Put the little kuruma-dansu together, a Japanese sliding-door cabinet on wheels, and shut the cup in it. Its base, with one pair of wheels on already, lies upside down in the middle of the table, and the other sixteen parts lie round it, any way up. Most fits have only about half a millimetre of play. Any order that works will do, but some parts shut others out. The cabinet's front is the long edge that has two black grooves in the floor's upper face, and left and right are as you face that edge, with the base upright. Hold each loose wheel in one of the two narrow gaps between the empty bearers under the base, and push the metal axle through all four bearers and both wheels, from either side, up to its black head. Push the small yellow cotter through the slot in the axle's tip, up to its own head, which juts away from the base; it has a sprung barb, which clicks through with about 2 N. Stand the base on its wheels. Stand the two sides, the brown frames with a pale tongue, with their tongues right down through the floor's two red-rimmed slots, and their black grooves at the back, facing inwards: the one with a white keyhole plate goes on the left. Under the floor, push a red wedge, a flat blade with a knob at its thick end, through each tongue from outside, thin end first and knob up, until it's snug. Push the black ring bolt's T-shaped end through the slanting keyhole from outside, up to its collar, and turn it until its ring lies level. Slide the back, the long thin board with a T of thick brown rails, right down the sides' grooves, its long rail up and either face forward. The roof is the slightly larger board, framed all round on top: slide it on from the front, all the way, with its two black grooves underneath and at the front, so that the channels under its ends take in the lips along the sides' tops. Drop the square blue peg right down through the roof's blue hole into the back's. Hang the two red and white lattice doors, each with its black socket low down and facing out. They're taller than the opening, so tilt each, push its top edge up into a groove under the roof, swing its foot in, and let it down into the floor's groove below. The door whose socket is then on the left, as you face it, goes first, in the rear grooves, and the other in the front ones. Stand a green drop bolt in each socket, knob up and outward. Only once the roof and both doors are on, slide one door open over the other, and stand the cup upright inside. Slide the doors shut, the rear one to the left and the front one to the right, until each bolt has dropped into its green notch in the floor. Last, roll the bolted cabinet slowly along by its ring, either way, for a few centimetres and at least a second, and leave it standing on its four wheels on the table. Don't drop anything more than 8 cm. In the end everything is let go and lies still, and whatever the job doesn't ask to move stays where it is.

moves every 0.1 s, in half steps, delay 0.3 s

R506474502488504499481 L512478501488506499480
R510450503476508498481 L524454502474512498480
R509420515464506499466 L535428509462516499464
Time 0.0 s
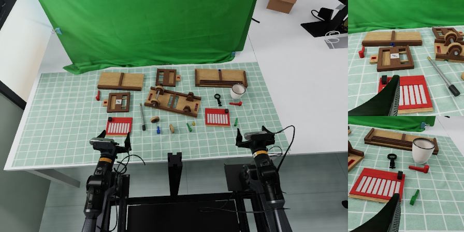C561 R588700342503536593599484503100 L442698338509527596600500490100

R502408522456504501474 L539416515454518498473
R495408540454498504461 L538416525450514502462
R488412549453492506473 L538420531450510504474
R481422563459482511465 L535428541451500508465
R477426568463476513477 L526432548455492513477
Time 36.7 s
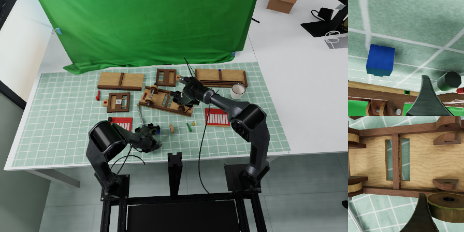C561 R513715386484594531594524475047 L465735361480572567406505467040

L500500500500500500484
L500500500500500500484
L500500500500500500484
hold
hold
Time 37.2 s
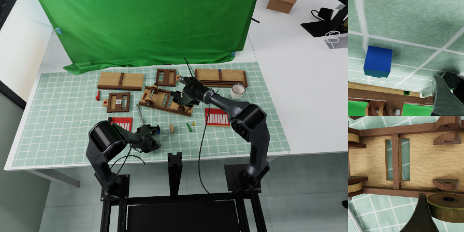C561 R513715386484594531594524475047 L465735361480572567406505467016

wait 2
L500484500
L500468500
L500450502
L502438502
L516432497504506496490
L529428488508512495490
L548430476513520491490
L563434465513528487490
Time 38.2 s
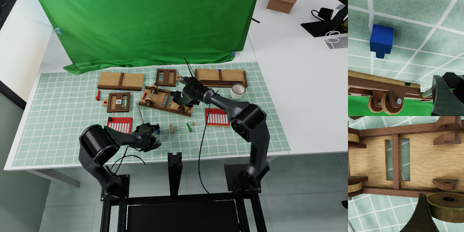C561 R513715386484594531594524475047 L465729361481573566405505468016

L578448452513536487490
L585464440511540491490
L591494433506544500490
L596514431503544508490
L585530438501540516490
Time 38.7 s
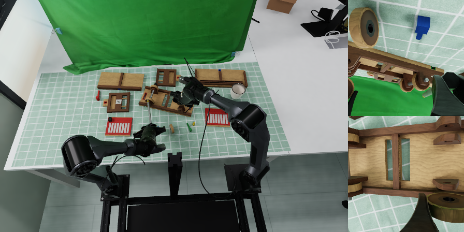C561 R513715386484594531594524475047 L479717352503569572401514491016

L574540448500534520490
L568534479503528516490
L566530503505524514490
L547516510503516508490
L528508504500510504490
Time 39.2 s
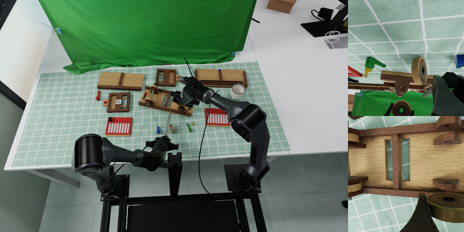C561 R513715386484594531594524475047 L494723340516571569402506517016

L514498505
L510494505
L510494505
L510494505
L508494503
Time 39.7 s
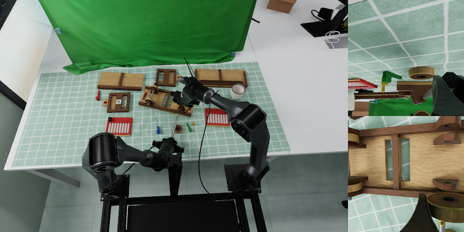C561 R513715386484594531594524475047 L500727341518571568403500525016

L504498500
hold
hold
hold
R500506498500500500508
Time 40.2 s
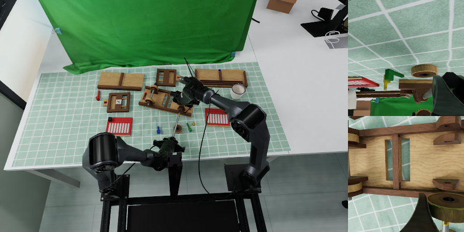C561 R513715386484594531594524475047 L501727341518571568403500526016

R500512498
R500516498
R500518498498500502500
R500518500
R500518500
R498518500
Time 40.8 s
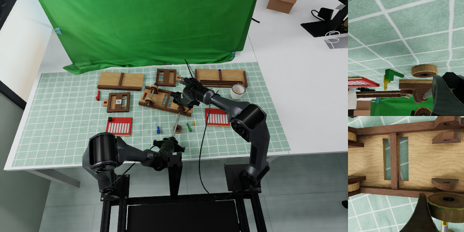C561 R513716386484594531594524475048 L501727341518571568403500526016

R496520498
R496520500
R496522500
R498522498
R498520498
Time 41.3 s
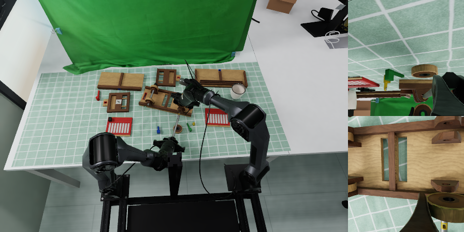C561 R514718386484594531594524476048 L501727341518571568403500526016

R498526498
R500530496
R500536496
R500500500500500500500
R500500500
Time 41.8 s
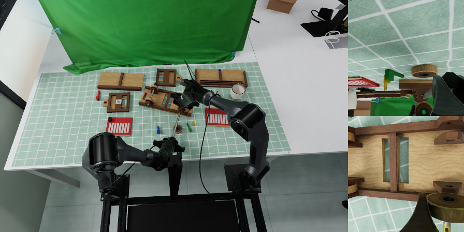C561 R513719387482593532594526477048 L501727341518571568403500526016

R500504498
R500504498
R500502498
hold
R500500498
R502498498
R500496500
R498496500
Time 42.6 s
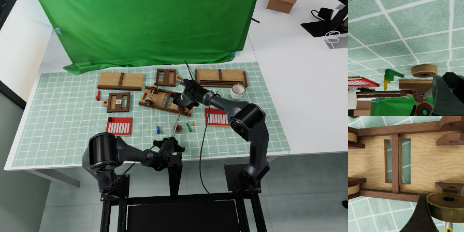C561 R513719387482593532594527477048 L501727341518571568403500526016

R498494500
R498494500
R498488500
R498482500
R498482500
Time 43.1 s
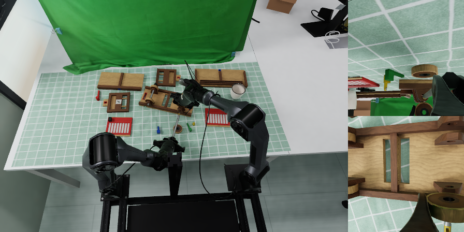C561 R513718387483593532594526476048 L501727341518571568403500526016

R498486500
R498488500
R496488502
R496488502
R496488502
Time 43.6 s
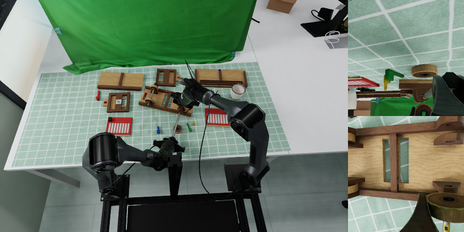C561 R513718387483594531594525476048 L501727341518571568403500526016

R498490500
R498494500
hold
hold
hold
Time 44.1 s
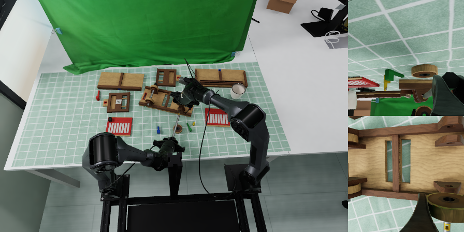C561 R513716387483593532594525477048 L501727341518571568403500526016

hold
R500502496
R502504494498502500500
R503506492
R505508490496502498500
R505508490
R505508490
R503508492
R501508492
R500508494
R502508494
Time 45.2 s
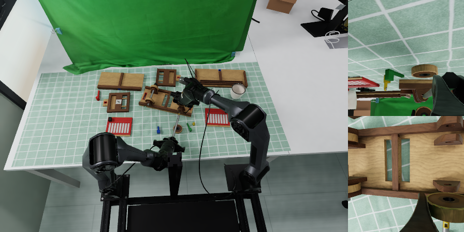C561 R513716386483593531594525476048 L501727341518571568403500526016

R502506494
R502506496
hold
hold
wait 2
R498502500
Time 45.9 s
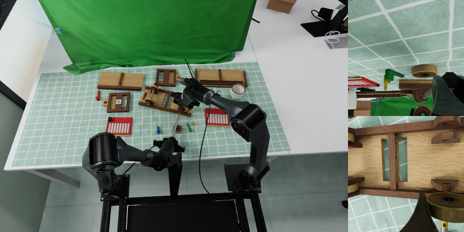C561 R514717386484594531594524475048 L501727341518571568403500526016

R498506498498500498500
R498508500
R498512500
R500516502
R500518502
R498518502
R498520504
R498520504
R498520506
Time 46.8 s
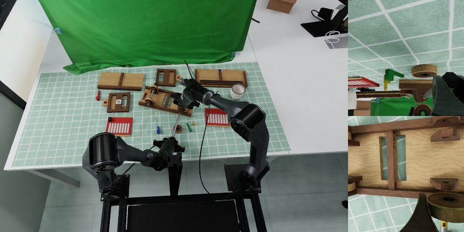C561 R514718385484594530594523474048 L501727341518571568403500526016

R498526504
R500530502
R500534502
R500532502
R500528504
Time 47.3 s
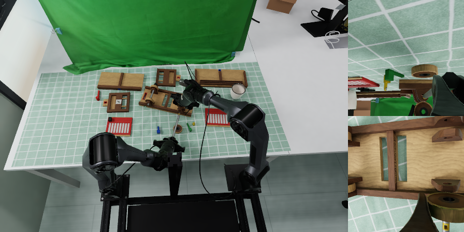C561 R513720385484594530594524475048 L501727341518571568403500526016

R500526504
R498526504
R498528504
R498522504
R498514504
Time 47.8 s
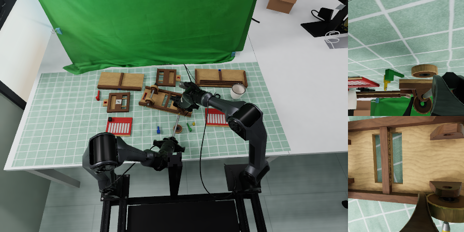C561 R513724385484594529594524474048 L501727341518571568403500526016

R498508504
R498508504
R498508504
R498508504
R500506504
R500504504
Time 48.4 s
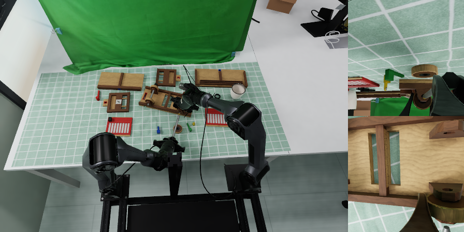C561 R513726385485594529594523474048 L501727341518571568403500526016

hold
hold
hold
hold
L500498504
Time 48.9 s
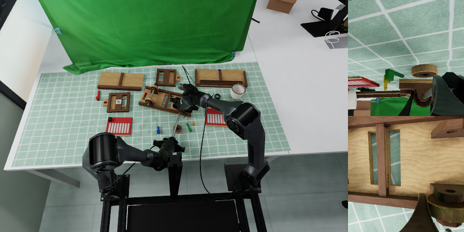C561 R513727385485594530594523475048 L501727341518571568403500526016

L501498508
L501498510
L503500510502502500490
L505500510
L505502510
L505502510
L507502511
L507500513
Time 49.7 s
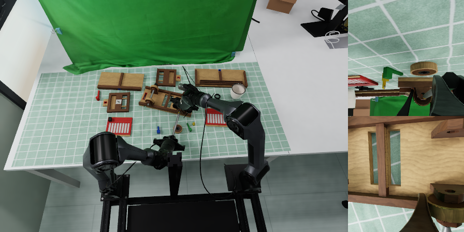C561 R513727385485594530594523475048 L501726343518570569403500526016

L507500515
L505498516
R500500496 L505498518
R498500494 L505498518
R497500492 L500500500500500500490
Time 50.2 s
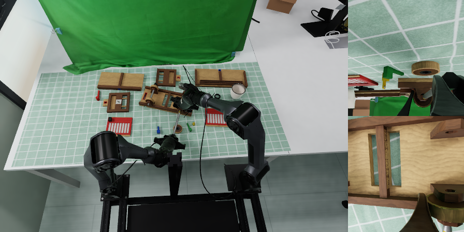C561 R514727387485594531594524475048 L502727345519571568403501526015

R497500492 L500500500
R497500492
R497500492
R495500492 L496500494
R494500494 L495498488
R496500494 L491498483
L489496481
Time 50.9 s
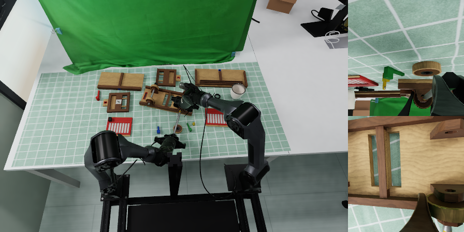C561 R514727387485594531594524475048 L503727345519571568403501526016

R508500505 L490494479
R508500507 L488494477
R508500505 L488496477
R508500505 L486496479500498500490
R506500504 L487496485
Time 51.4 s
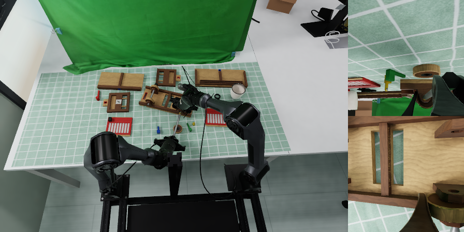C561 R512727385484594530594524475048 L502727342519571568404500527016

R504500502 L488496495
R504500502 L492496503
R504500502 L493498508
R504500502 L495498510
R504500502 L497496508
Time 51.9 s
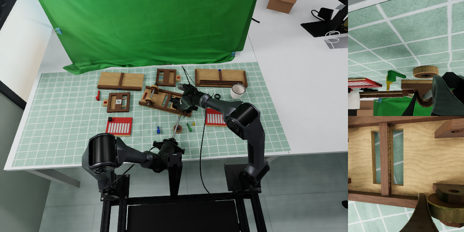C561 R512727385484594530594524475048 L501727339520570568404500528016

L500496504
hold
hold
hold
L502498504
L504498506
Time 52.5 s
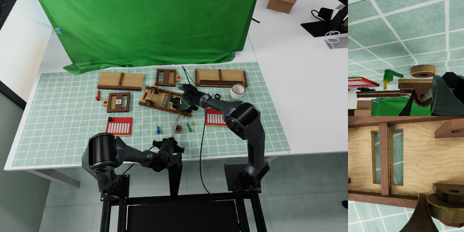C561 R513727385484594530594524475048 L501727341519570569404500526016

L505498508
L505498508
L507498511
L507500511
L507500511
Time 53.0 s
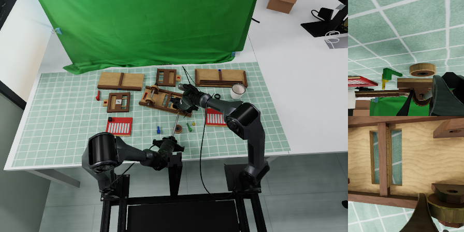C561 R513727385484594530594523475048 L501726342518570569403500526016

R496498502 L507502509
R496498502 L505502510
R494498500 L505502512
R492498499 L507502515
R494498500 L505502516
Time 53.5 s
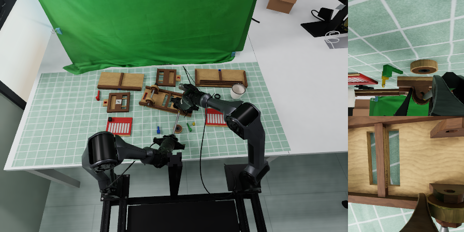C561 R514727385485594529594523474048 L502726344519571568403501526016

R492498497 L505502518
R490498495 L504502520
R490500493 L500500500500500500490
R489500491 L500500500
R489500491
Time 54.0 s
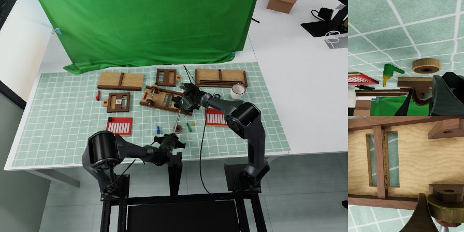C561 R515727387486594531594522475048 L503726346520571567404502526016

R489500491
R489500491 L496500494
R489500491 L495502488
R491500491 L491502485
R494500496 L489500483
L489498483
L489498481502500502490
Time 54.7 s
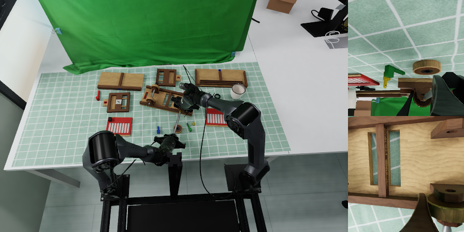C561 R514727386485594530594523475048 L502726345520571567404502527016

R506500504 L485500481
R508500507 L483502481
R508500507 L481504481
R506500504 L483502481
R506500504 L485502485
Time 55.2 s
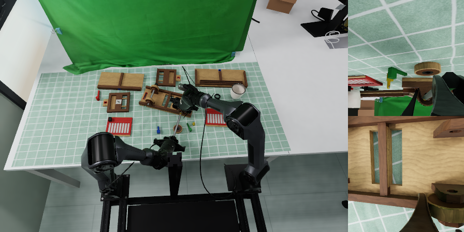C561 R513727385484594530594524474048 L502726341521571567404501529016

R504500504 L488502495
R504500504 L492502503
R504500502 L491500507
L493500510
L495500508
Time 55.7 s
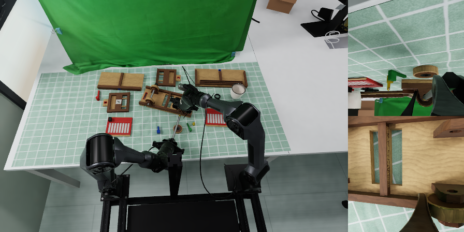C561 R513727385484594530594524474048 L501726339521571567404501529016

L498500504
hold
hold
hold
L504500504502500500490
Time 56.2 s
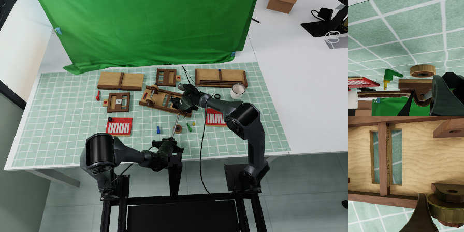C561 R513727385484594530594523475048 L500726340520571568404501527016

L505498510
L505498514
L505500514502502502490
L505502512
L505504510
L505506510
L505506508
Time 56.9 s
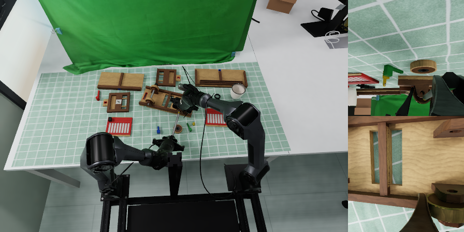C561 R513727385484594530594523475048 L501725343520570569404501527016

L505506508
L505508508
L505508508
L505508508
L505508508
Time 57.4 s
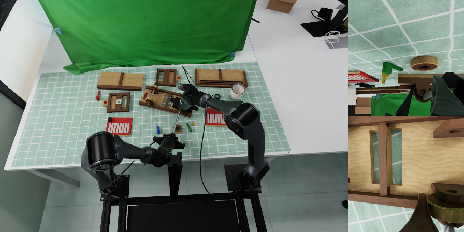C561 R513727385484594530594523475048 L502725345520569569404501527016

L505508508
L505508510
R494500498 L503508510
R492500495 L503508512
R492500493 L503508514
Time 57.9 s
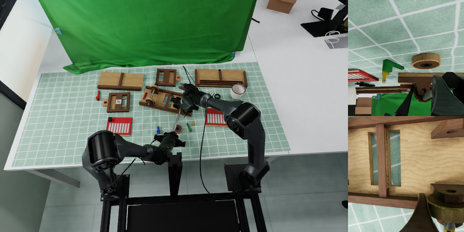C561 R514727386485594530594523475048 L503725347520569569404501527016

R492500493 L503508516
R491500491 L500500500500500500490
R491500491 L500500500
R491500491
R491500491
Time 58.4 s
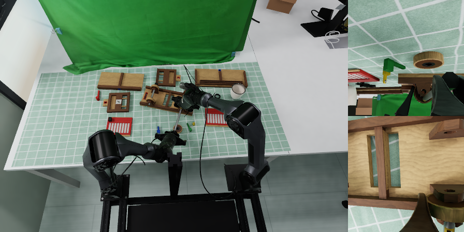C561 R515727387485594531594523475048 L504725349521570568404501528016

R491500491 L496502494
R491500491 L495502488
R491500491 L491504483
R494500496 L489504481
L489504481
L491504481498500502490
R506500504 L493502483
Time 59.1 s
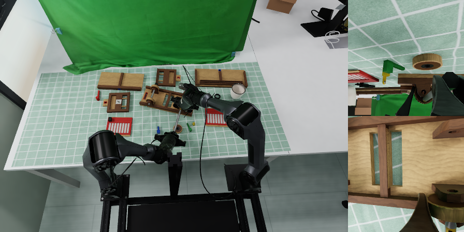C561 R513727386485594530594523475048 L503725347520570569404501527016

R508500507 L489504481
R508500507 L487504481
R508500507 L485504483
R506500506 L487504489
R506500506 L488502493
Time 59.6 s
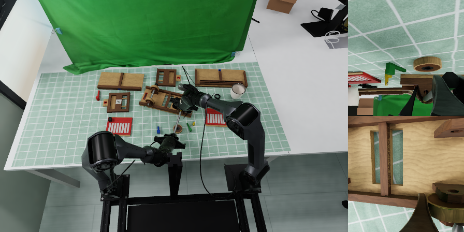C561 R513727385484594530594524475048 L503725345521570568404501529016

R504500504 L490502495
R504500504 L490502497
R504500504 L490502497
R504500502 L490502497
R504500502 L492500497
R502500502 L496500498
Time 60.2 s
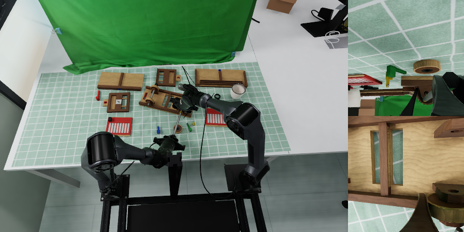C561 R513727385484594530594524475048 L502726343521570568404500529016

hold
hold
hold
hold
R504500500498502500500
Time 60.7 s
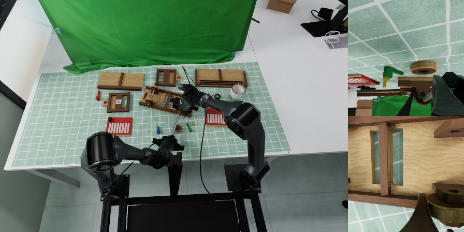C561 R513727385484594530594523475048 L501726343520570568404500527016

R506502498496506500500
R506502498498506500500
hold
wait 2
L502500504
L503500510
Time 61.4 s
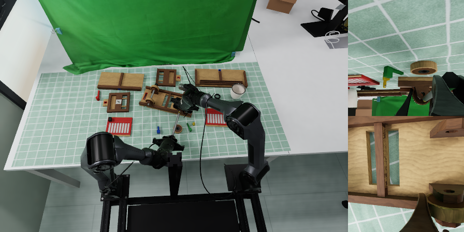C561 R514727385486595529594522474048 L501726343520570568404500527016

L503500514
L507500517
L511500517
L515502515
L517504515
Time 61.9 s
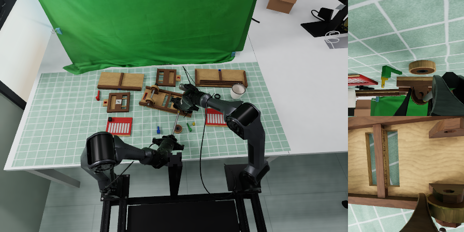C561 R514727385486595529593523472048 L500726344519570568404500526016

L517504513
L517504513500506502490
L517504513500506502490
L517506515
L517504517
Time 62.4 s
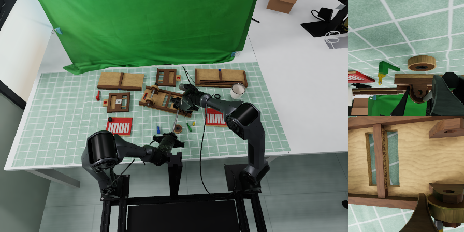C561 R514727385486595529593523472048 L501725347518570569403501525016

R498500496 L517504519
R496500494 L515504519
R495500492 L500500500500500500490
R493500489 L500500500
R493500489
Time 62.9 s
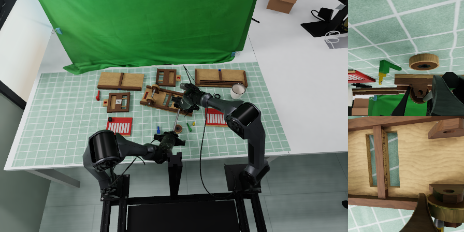C561 R515727387486594530593523472048 L502725348519570569403501526016

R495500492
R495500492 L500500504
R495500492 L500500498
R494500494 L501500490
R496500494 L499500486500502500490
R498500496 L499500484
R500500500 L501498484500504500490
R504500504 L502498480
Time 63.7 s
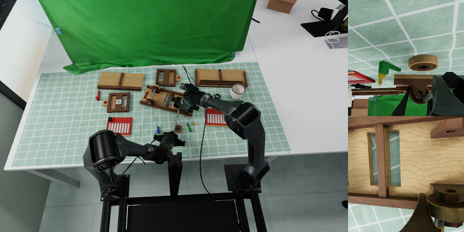C561 R514727386485594530593523472048 L502726348518570569403500525016

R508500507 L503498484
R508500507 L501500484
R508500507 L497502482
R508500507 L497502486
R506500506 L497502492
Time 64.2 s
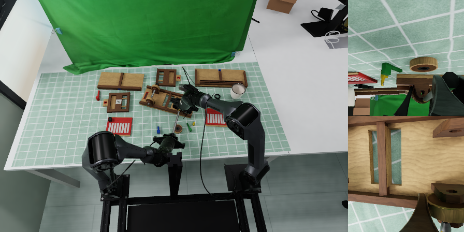C561 R513727384485595529593523472048 L502725345519570569404500527016

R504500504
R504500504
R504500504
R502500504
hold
